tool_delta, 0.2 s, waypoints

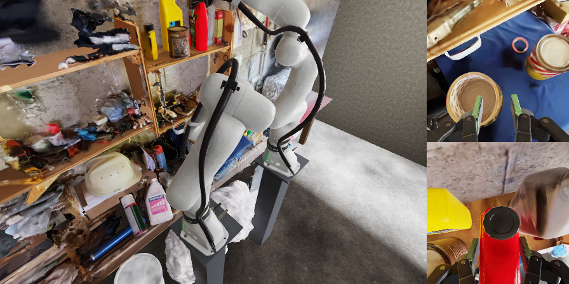R -75 237 1225, -26 87 42, 84 -1 54, 56. L -46 778 1023, -22 72 65, 96 7 25, 38. Camera 976, 0 66 75, 100 0 0

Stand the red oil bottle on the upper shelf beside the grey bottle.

R496491502502499500479 L500501501499500499499
